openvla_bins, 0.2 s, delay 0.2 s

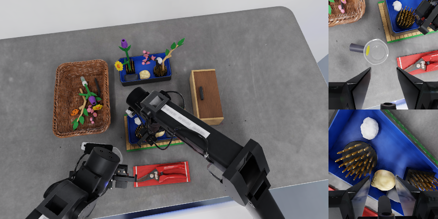R -20 76 731, 0 35 94, 68 -69 26, 44. L -153 173 612, 5 2 100, 100 8 -5, 49. Camera 743, 0 -36 -93

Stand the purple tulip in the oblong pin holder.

128 127 122 128 128 128 170 128 128 128 131 129 207 57
